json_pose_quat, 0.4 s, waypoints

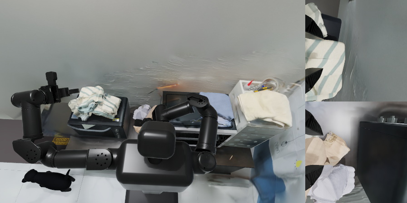R 347 89 217, 32 39 -87, 95 -7 32, 54. L 444 551 507, 64 -16 -75, 5 -97 25, 54. Camera -170 19 1421, 52 1 -85, 4 -100 2
{"right": {"position": [0.347, 0.089, 0.217], "rotation": [0.026, -0.683, -0.683, -0.257], "gripper": 0.054}, "left": {"position": [0.444, 0.551, 0.507], "rotation": [0.109, 0.934, 0.064, 0.333], "gripper": 0.054}}

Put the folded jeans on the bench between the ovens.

{"right": {"position": [0.347, 0.088, 0.216], "rotation": [0.026, -0.685, -0.682, -0.255], "gripper": 0.055}, "left": {"position": [0.438, 0.554, 0.540], "rotation": [0.112, 0.926, 0.078, 0.352], "gripper": 0.055}}
